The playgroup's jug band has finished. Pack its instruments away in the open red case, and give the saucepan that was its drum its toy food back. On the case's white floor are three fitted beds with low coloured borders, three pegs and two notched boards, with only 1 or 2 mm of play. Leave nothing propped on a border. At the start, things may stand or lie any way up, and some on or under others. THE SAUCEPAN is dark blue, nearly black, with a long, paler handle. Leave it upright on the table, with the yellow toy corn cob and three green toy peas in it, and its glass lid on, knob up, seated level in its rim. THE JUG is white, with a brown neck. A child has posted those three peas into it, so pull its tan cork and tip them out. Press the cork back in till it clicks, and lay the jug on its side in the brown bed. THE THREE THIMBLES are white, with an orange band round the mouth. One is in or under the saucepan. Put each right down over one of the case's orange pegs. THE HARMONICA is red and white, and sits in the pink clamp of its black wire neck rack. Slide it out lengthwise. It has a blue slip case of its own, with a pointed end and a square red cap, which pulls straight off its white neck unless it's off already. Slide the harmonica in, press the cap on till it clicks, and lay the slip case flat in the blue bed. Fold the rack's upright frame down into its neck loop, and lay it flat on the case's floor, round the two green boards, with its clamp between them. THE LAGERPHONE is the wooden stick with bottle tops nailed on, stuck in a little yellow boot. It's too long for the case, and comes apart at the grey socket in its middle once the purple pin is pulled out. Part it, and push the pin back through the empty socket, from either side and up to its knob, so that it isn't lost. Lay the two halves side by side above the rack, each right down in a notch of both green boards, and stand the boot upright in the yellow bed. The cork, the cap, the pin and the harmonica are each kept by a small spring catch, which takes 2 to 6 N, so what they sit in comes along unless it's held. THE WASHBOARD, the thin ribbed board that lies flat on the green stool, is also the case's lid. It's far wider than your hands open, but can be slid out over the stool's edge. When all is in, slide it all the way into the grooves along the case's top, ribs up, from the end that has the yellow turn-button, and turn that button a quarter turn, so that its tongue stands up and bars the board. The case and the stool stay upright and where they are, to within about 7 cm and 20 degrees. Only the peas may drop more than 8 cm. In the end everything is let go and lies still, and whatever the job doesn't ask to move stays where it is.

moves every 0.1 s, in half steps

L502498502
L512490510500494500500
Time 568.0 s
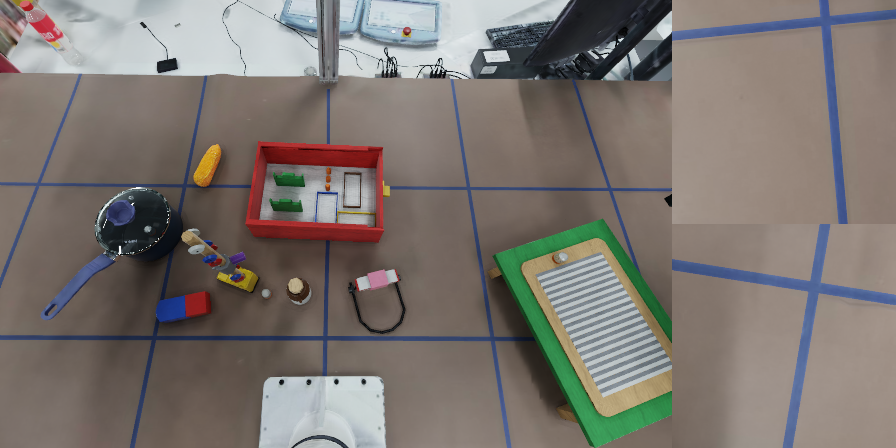C569 R696657329508599492599494515087 L286649313496600497600503491087

L524478520500488500500
L543464535502478500500
L561446548502468500500
L580432559502460500500
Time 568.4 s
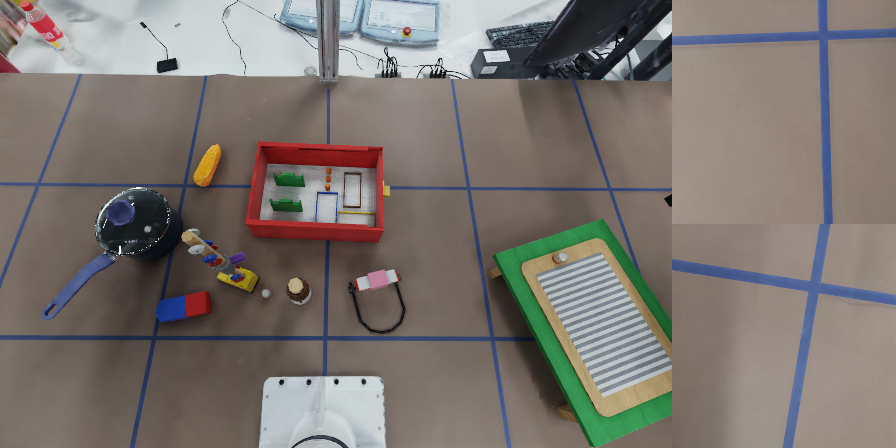C569 R696657329508599492599494515087 L289646316497600497600503497087

L599416568502450500500
L614402571502444500500
L629388573502436500500
L642378568504430501500
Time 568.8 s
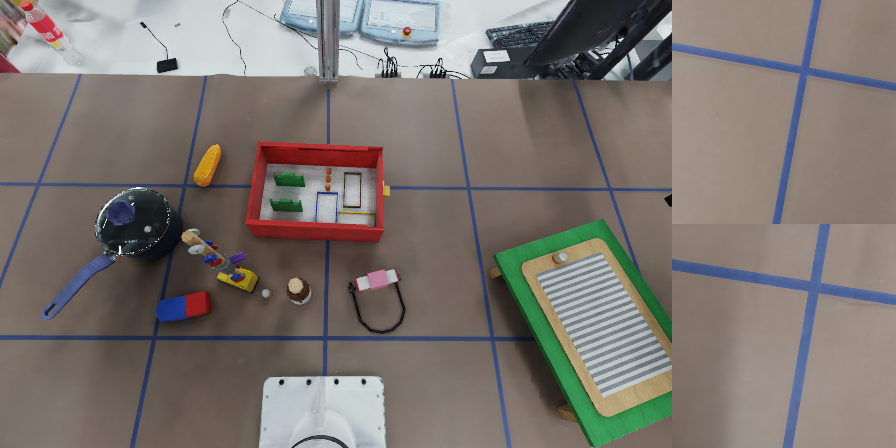C569 R696657329508599492599494515087 L301636324497600497598503518087

L653368562504424501500
L660360553504420501500
L666354542504418499500
L667352527502416500500
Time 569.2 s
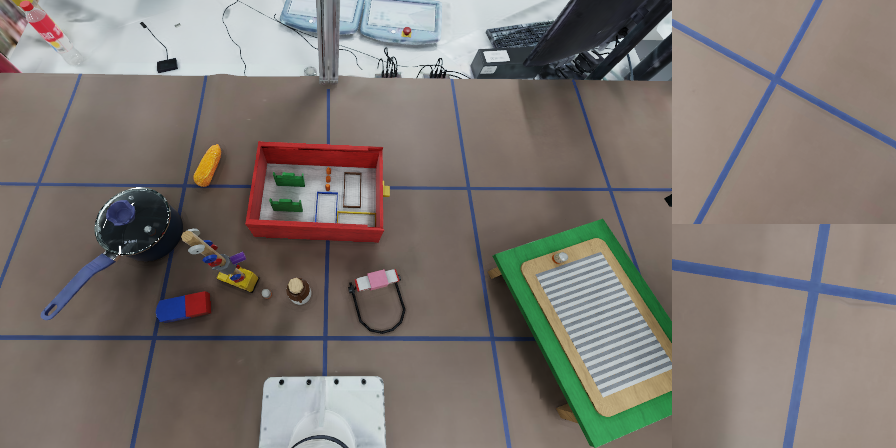C569 R696657329508599492599494515087 L319620331498600498587503548087

L667352515502414500500
L664354499502414500500
L660358488502414500500
L654364475504416499500
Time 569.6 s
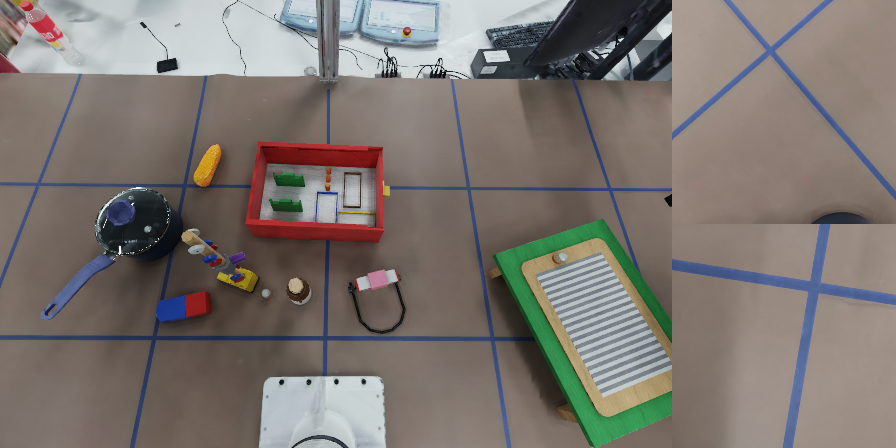C569 R696657329508599492599494515087 L339602333498600498565502576087

L644370464504418499500
L634380456504422497500
L621390450502426498500
L608402446502432498500
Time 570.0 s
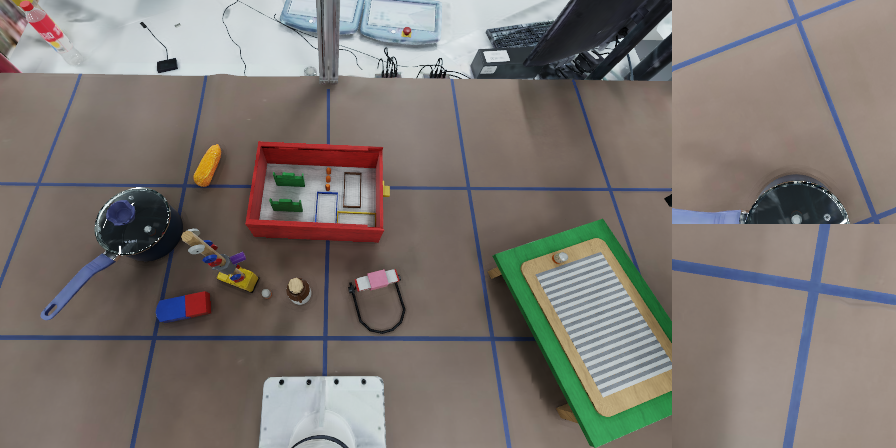C569 R696657329508599492599494515087 L357586328499600499532501595087

L594414447502440498500
L580426449502446500500
L567440454500454500500
L552454462500464500500
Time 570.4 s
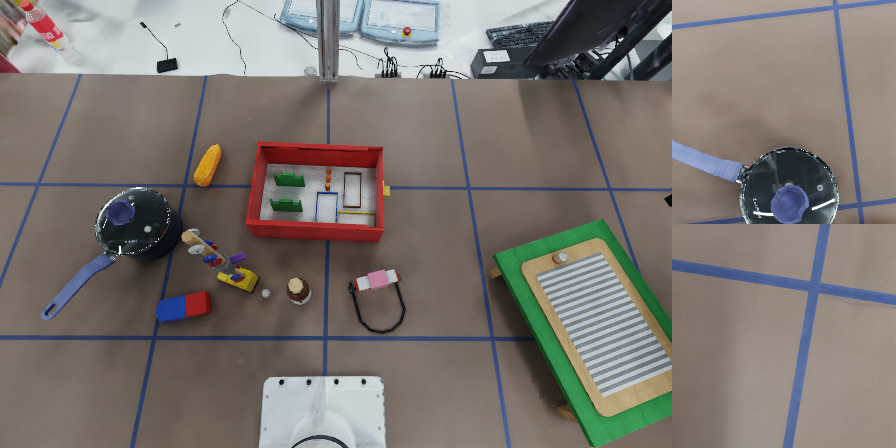C569 R696657329508599492599494515087 L366577323500600500512500599087

L537468471500474500500
L523480482500484500500
L514488489500490500500
L509494494
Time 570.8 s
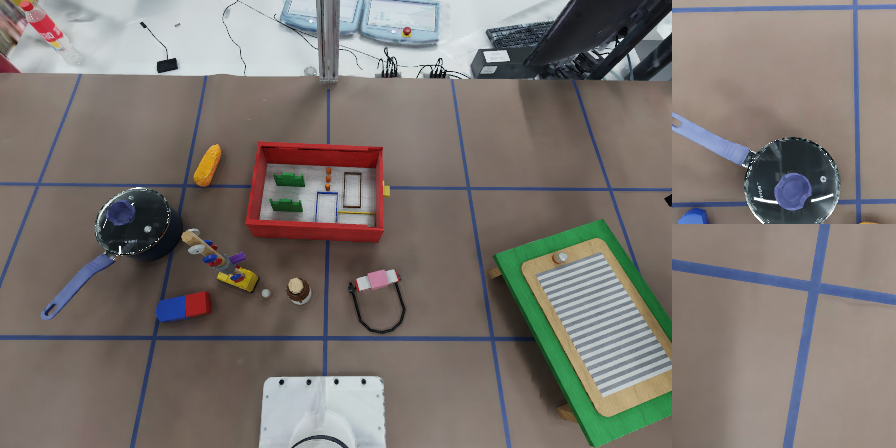C569 R696657329508599492599494515087 L370573320500600500501500600087

L506496497
L504498497
hold
hold
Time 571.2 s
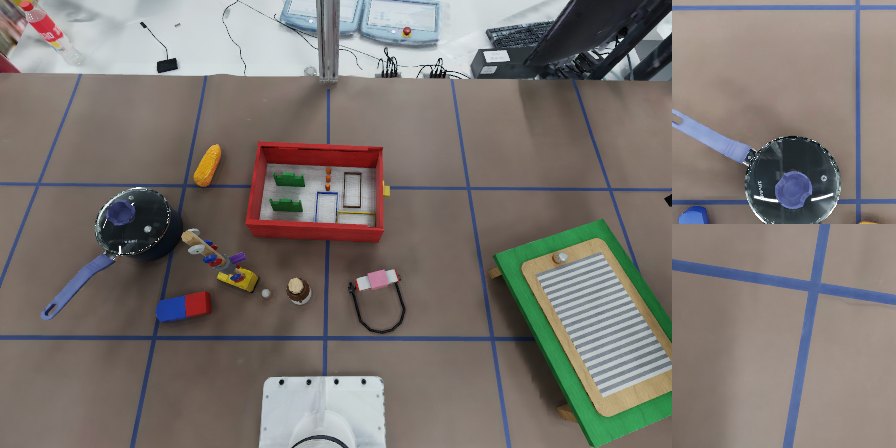C569 R696657329508599492599494515087 L371573319500600500500500600087

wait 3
R496498503
R489488506500506500500
R474474515502514500500
R458456524504522499500
R439436533504532499500
R422418538506542499500
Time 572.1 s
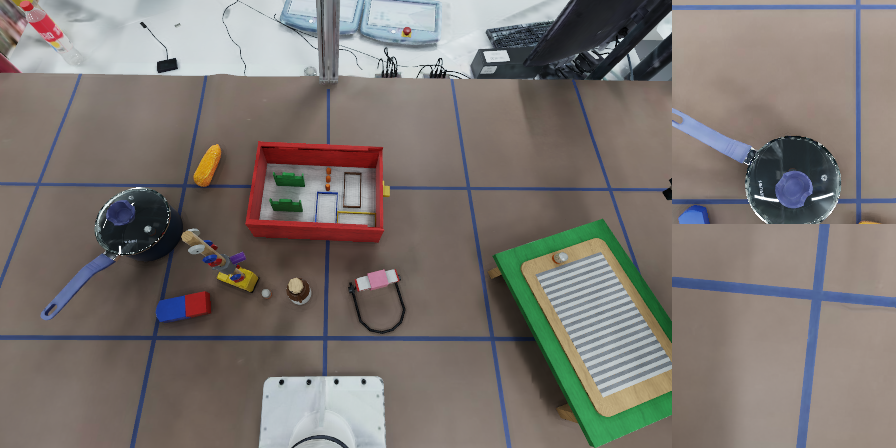C569 R692652331507599492600493507087 L371573319500600500500500600087

R406400541506552499500
R392382542508560499500
R379368540508568499500
R370356533508574499500
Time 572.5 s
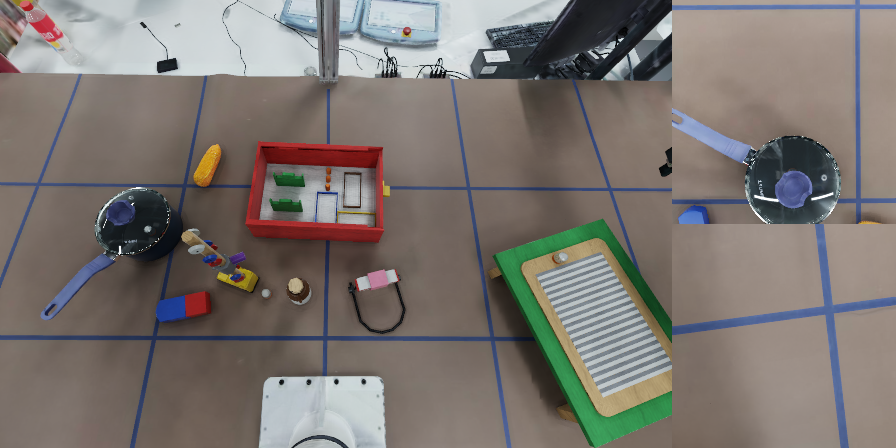C569 R680639336506600493598493483087 L371573319500600500500500600087

R362346525508578499500
R358338513510582498500
R356334499510586498500
R356332487510588500500
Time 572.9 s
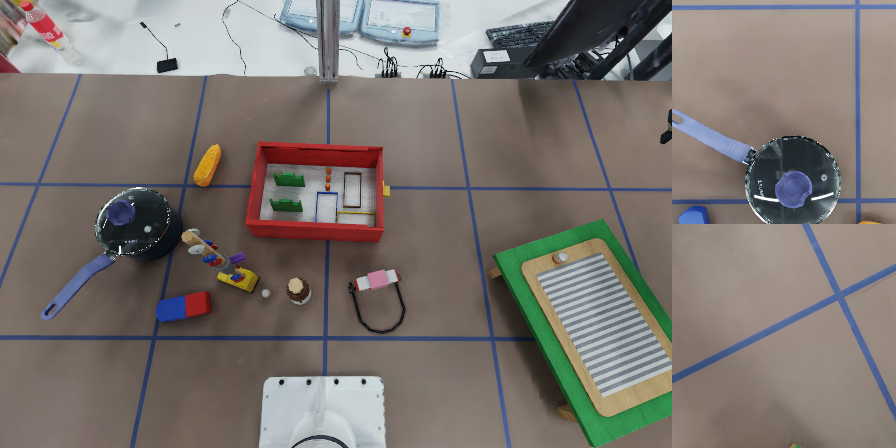C569 R665623338505600494589493456087 L371573319500600500500500600087

R359332472508590501500
R363336459508590501500
R371342448508590501500
R379350438508588501500
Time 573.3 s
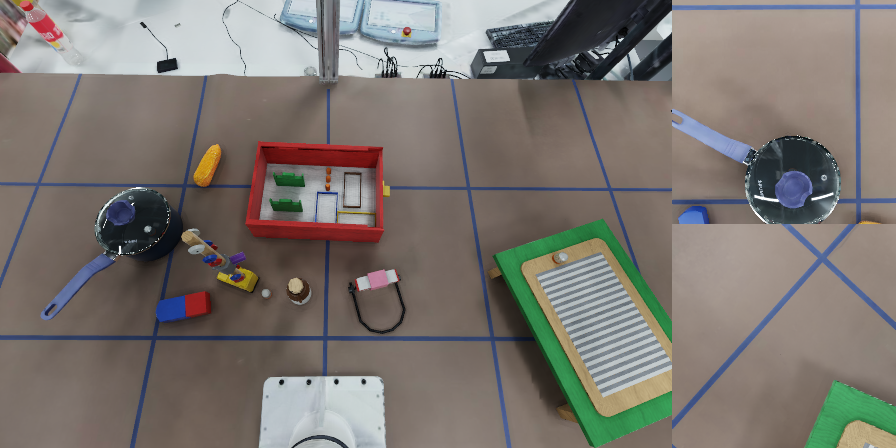C569 R646601334504600496563495423087 L371573319500600500500500600087

R388360431507586503500
R399372425507582503500
R409384423507576503500
R421398423505570503500
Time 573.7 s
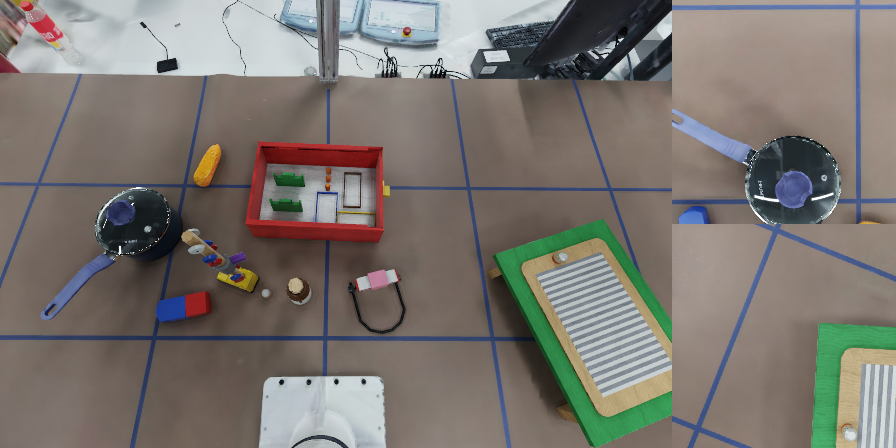C569 R634586325502600498533498406087 L371573319500600500500500600087

R432412425505564503500
R445426431504556501500
R455440439504548501500
R465454451502538502500
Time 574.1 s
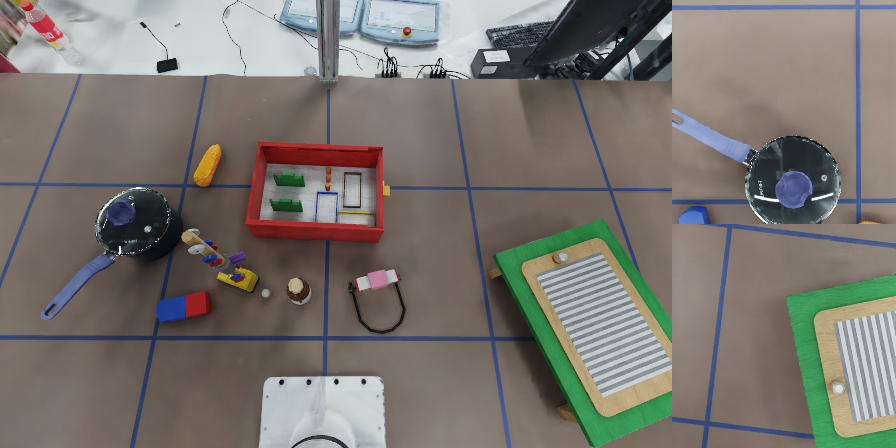C569 R626576317501600500510499400087 L371573319500600500500500600087

R475466464502528502500
R486478476502518502500
R492486487500510502500
R497492494
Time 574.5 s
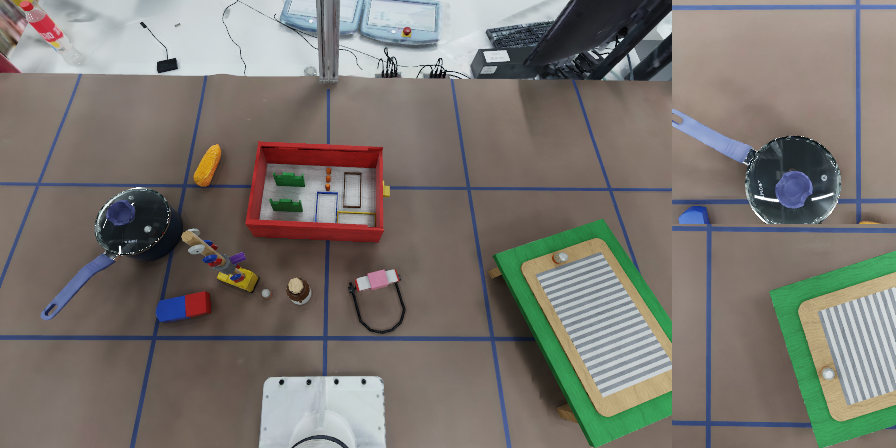C569 R624574314500600500501500400087 L371573319500600500500500600087

R498494498
hold
hold
hold
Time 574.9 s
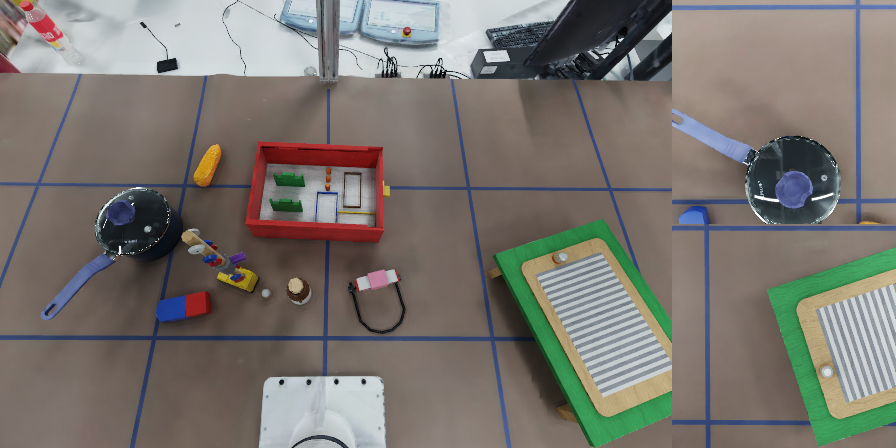C569 R624573313500600500500500400087 L371573319500600500500500600087

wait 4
L502500502500506500500
L511500502500520500500
L523500504500540500500
L538502505500562502500
L552502507498582502500
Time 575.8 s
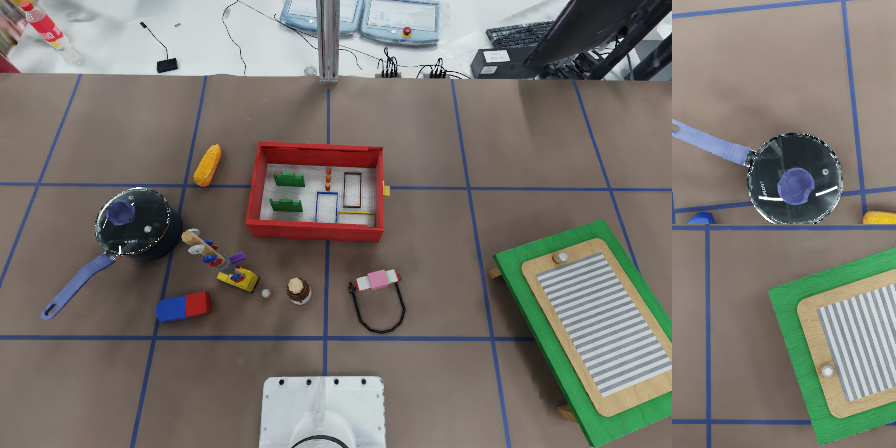C569 R624573313500600500500500400087 L373573319500600500514500599087

L562502507498596502500
L566502506498602502500
L564502507498598502500
L558502504498588500500
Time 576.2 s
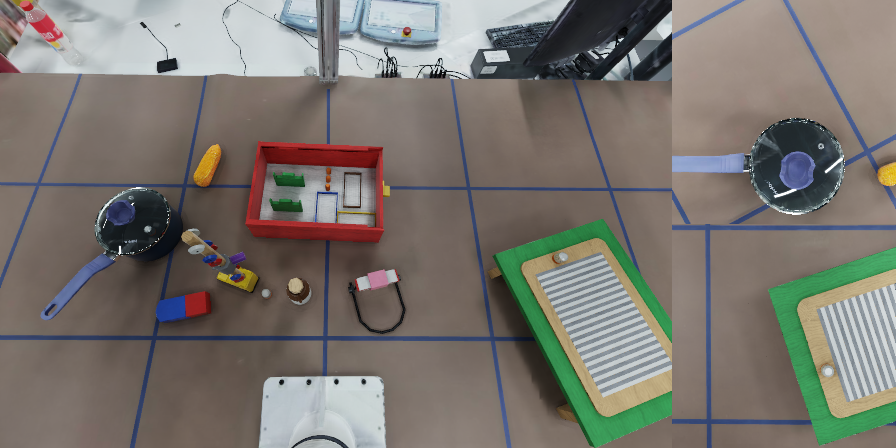C569 R624573313500600500500500400087 L380573320498600500551501586087

L545502504498568500500
L533502502498546500500
L520502500500528500500
L512502500500514500500
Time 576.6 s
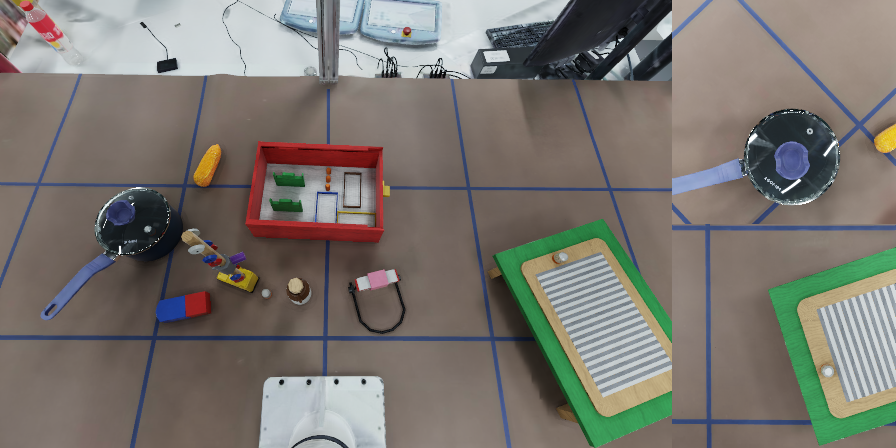C569 R624573313500600500500500400087 L384573321498600499569502572087

L506500501500508500500
L506500501
L504500499
hold
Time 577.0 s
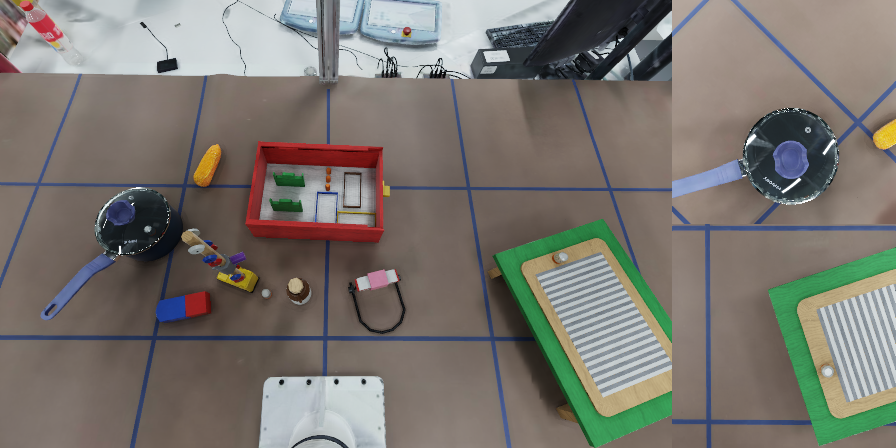C569 R624573313500600500500500400087 L385573321498600499571502571087

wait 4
L500500500
L504500501500506500500
L508500501500514500500
L516500501500526500500
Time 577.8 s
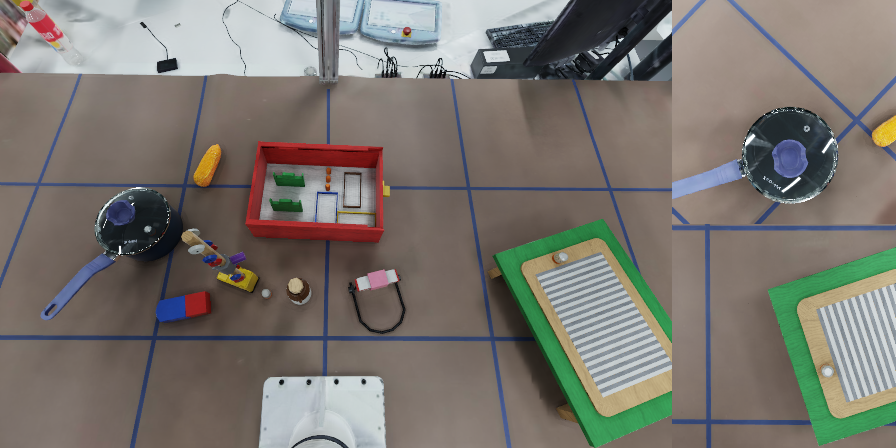C569 R624573313500600500500500400087 L385573321498600499573502569087

L522500500498536500500
L531500501498548500500
L536500500498558500500
L543502501498568500500
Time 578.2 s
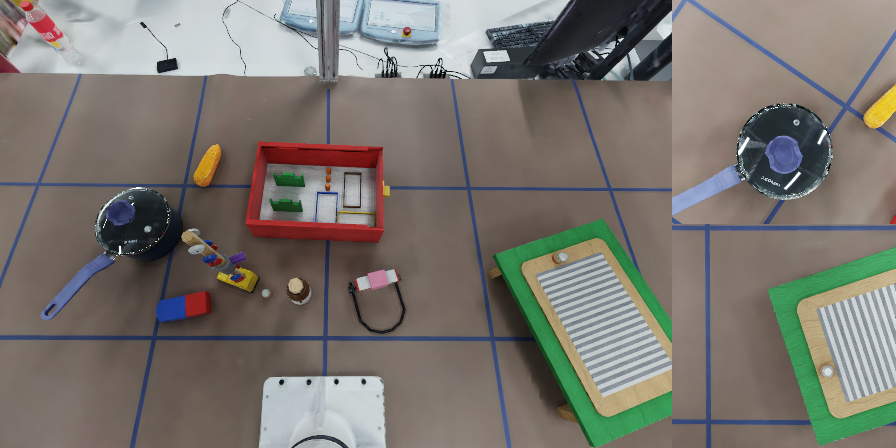C569 R624573313500600500500500400087 L388573321498600499582502557087

L549502499498576500500
L553502499498584500500
L557502498498590500500
L560500497498596500500
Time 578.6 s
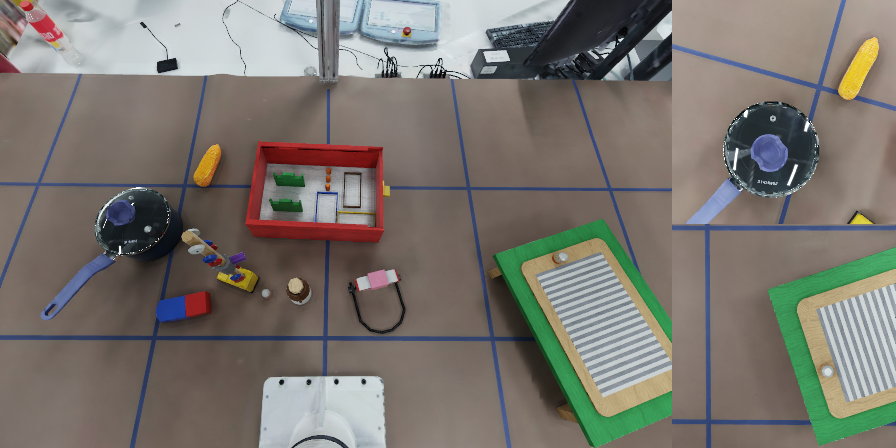C569 R624573313500600500500500400087 L395573320498600500597502523087

L564500495498602498500
L568500494498606498500
L570500492498608498500
L572500491498610498500
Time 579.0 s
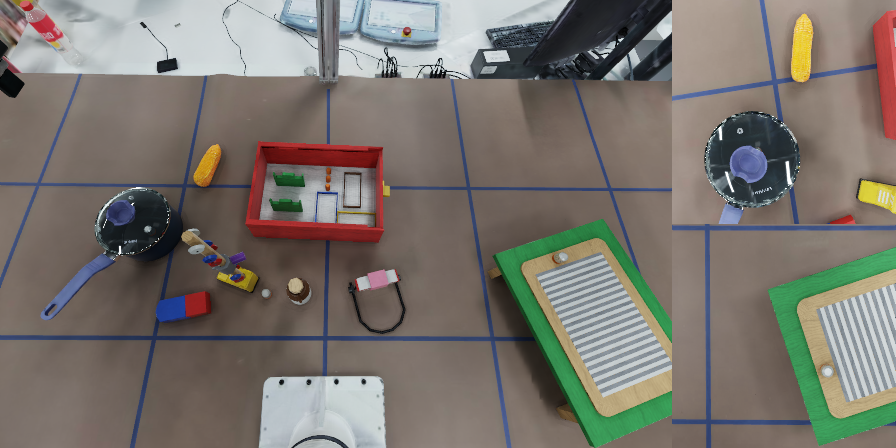C569 R624573313500600500500500400087 L403573320498600500598502480087

L571500489498610498500
L571500489498610500500
L569500488498610500500
L569500486498608498500
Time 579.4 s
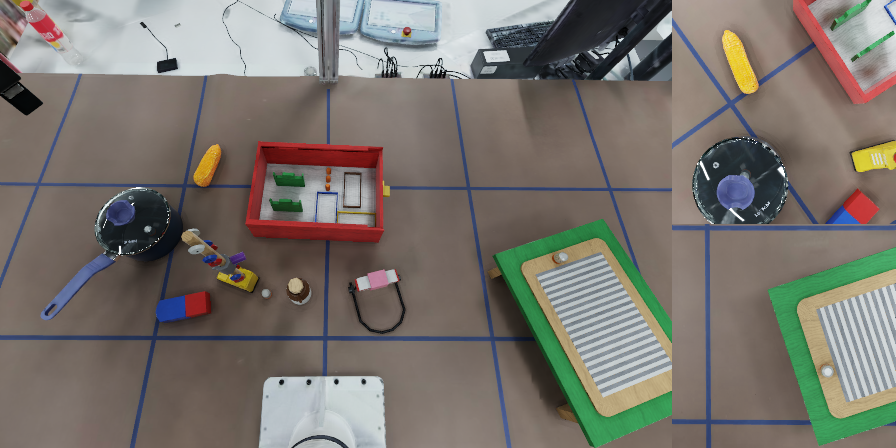C569 R624573313500600500500500400087 L412573318498600500578501438087

L567500486498604498500
L562500485498600498500
L560500485500594498500
L556500486500588498500
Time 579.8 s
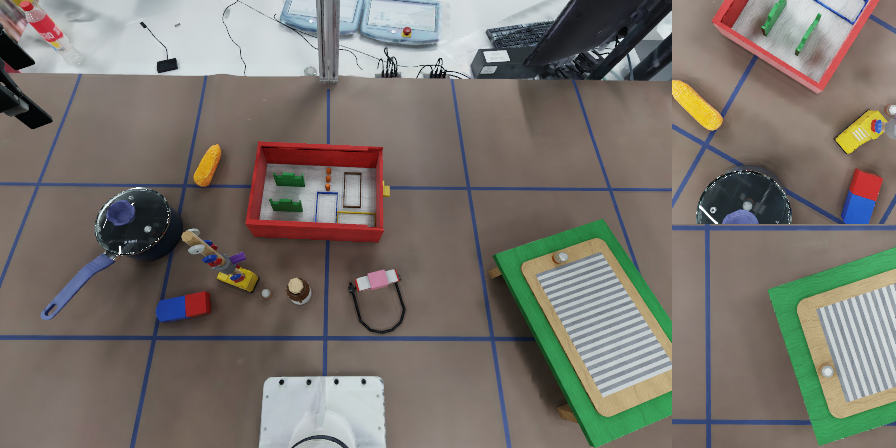C569 R624573313500600500500500400087 L419573317499600500550500413087

L552498487500582498500
L547498488500574498500
L541498489500564498500
L533498490500554500500
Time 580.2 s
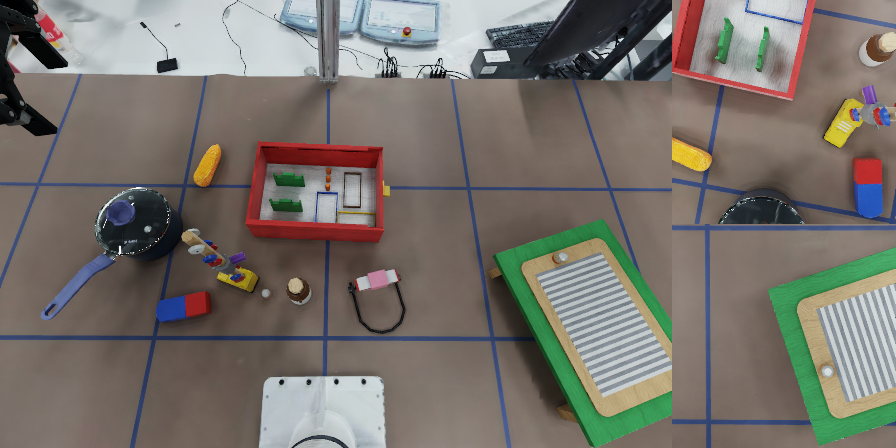C569 R624573313500600500500500400087 L425573315500600500516500401087

L527500491500542500500
L519500495500530500500
L511500496500518500500
L506500499500510500500
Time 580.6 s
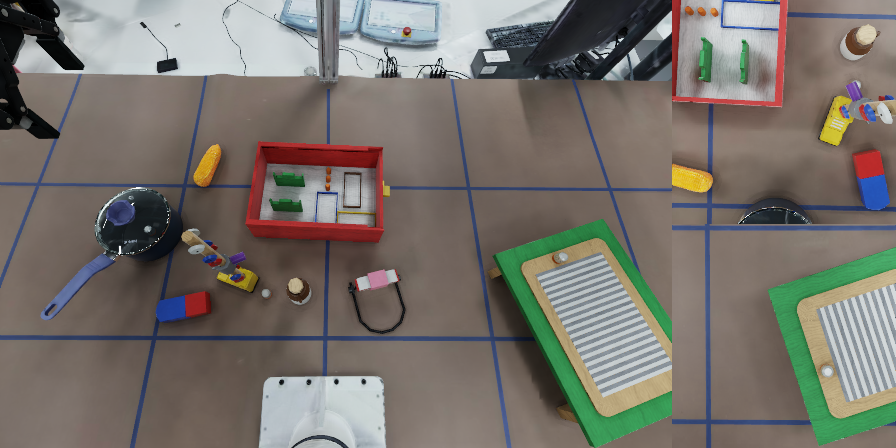C569 R624573313500600500500500400087 L428573314500600500502500400087

hold
hold
hold
hold
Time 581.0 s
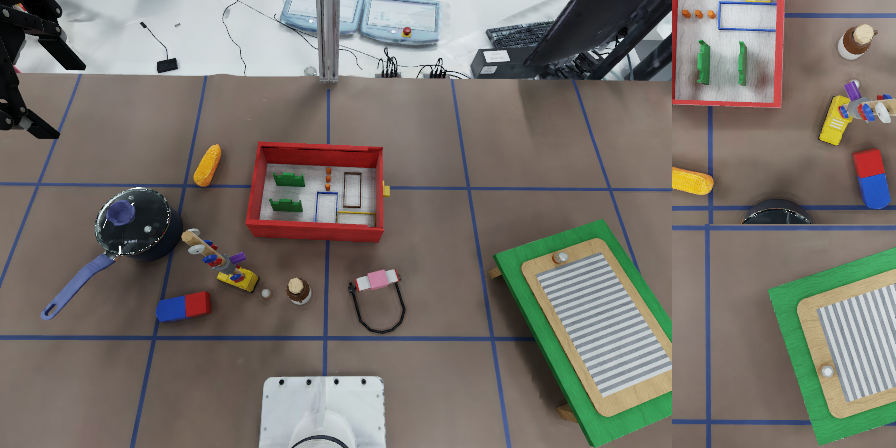C569 R624573313500600500500500400087 L428573314500600500500500400087

hold
R496500501500494498500
R492500501500486498500
R487502504500474498500
R479502506500464498500
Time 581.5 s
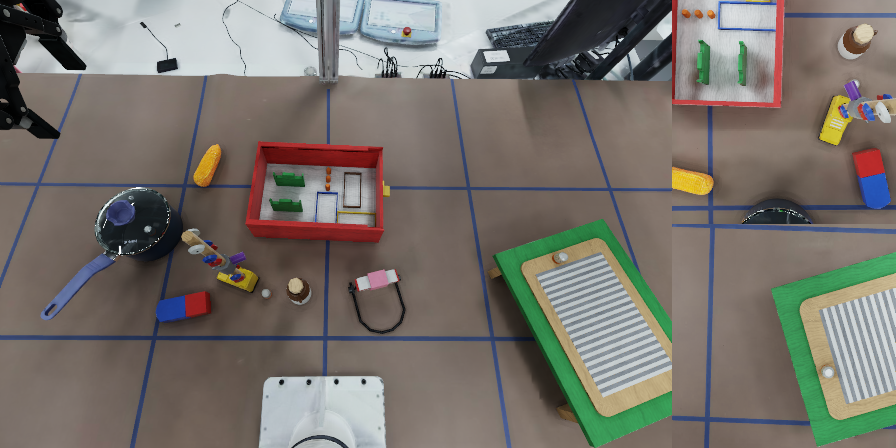C569 R623573314500600500505500400087 L428573314500600500500500400087

R473502509500452498500
R468502512500442500500
R462500513500432500500
R456500514500422500500
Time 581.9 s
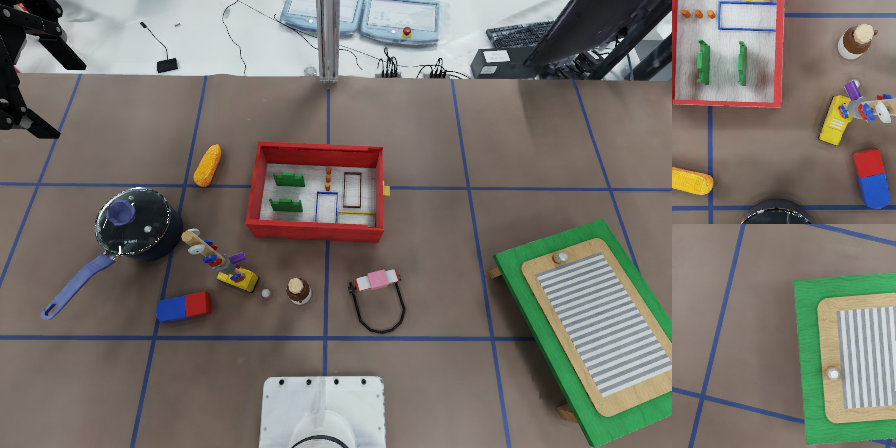C569 R620573315501600500527500404087 L428573314500600500500500400087

R450500515500414498500
R446502516500408498500
R442502516500402498500
R438502515498398498500
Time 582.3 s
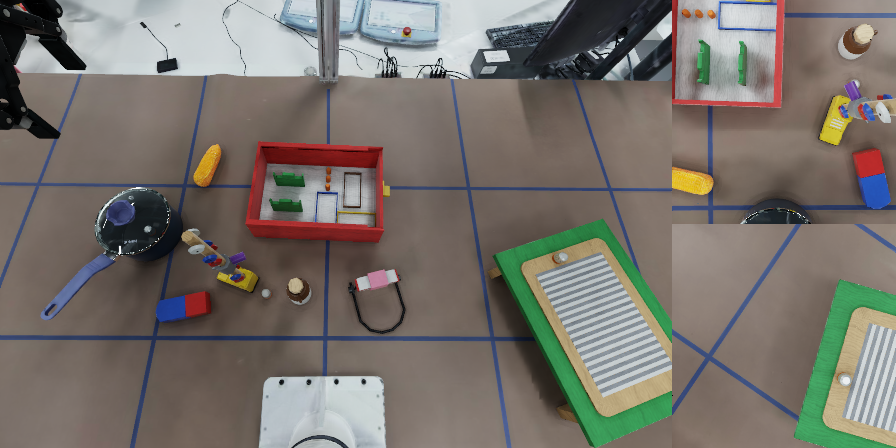C569 R614573316501600500556500417087 L428573314500600500500500400087

R436502516498394498500
R433502514498392498500
R431502512498390498500
R429502513498388500500
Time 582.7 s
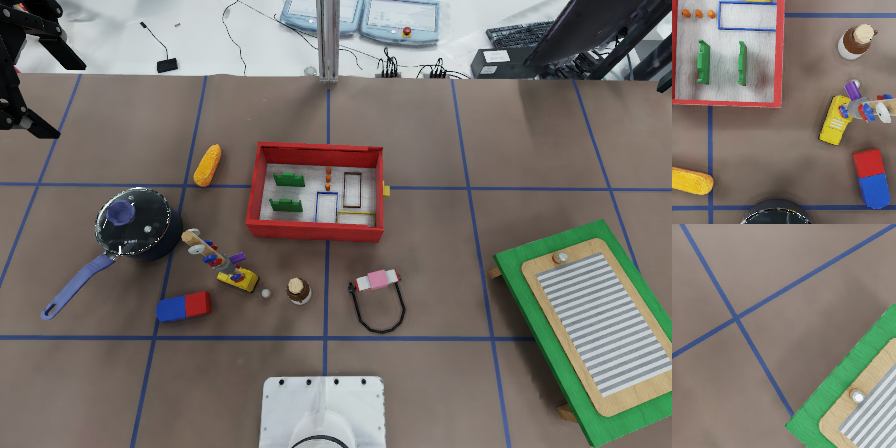C569 R606573318502600500589498454087 L428573314500600500500500400087

R429502511498388500500
R429500511498390500500
R430500508498392500500
R432500506498396500500
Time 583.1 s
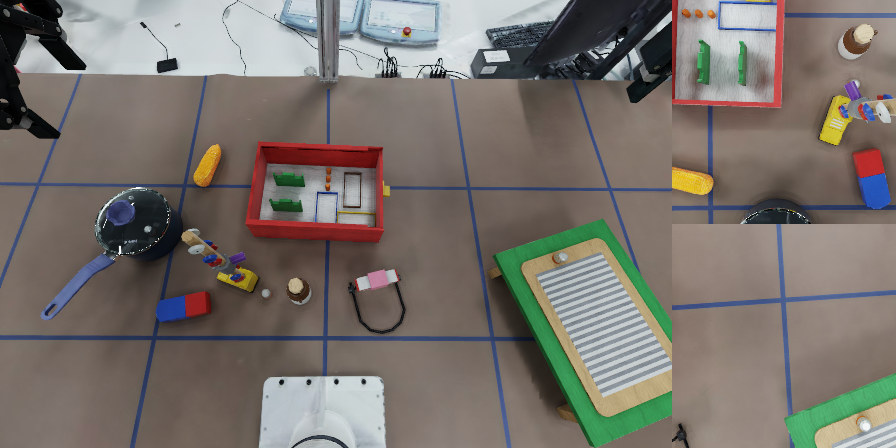C569 R597573320501600500600499499087 L428573314500600500500500400087

R434500506498400500500
R436500503500404500500
R440500503500410500500
R443500502500418500500
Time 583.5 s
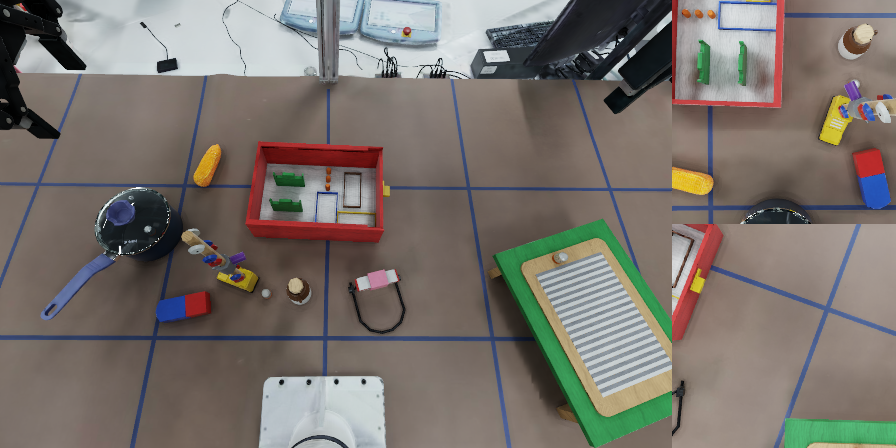C569 R590573320501600500594499534087 L428573314500600500500500400087

R449500501500426500500
R455500500498436500500
R464500500498446500500
R469502499498456500500
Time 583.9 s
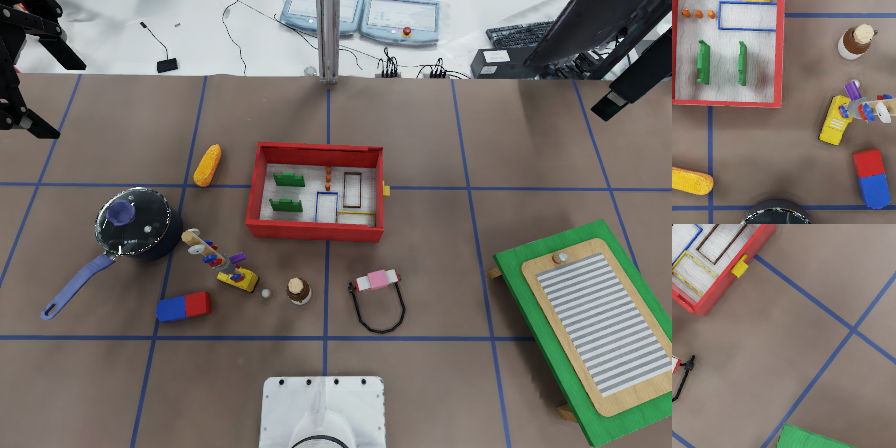C569 R585573320501600500580499560087 L428573314500600500500500400087

R480502500500468500500
R486502500500480500500
R492500499500488500500
R494500501500494500500
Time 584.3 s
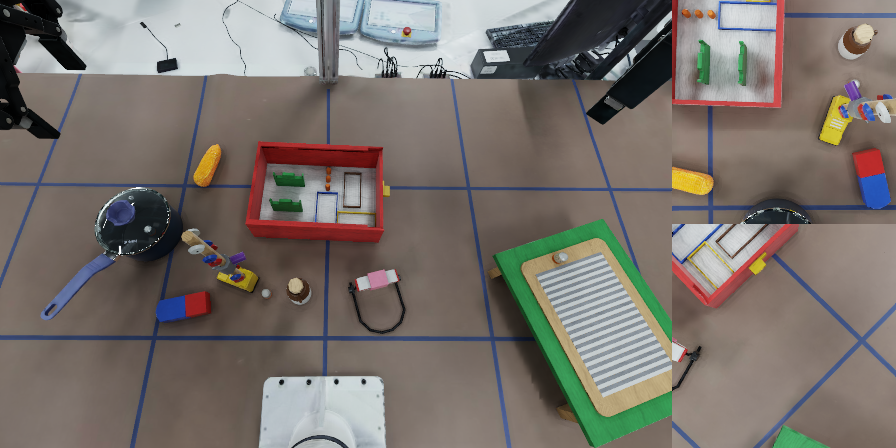C569 R582573320501600500572499570087 L428573314500600500500500400087

hold
hold
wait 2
R498500498500494500500
R487500498500482500500
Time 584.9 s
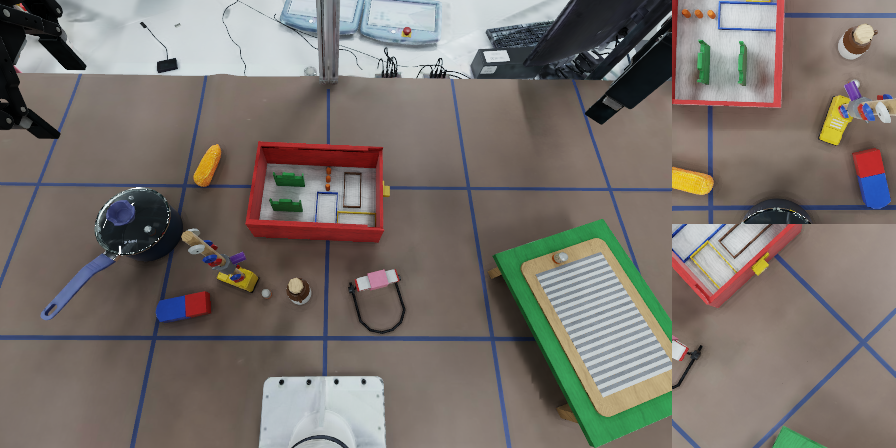C569 R582573320501600500570499571087 L428573314500600500500500400087

R475500498500462500500
R461500497500440500500
R446500495500420500500
R436498495498406502500
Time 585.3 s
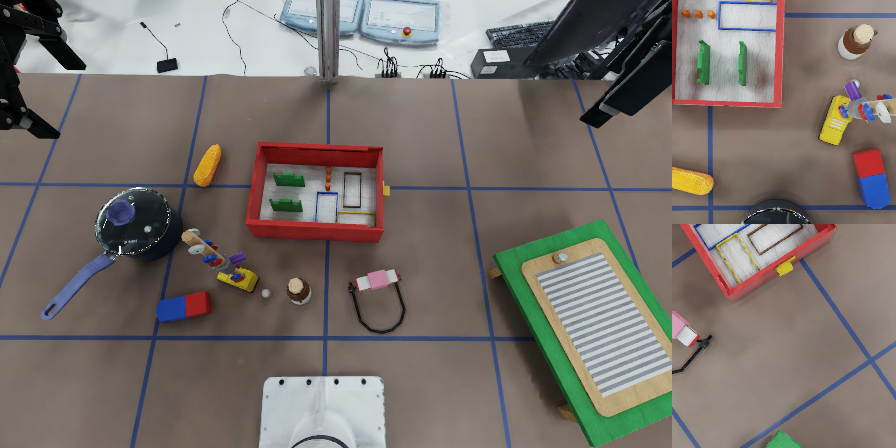C569 R577573320501600500553499585087 L428573314500600500500500400087

R432498494498400502500
R433498492498402502500
R442498492500414502500
R454498494500432500500
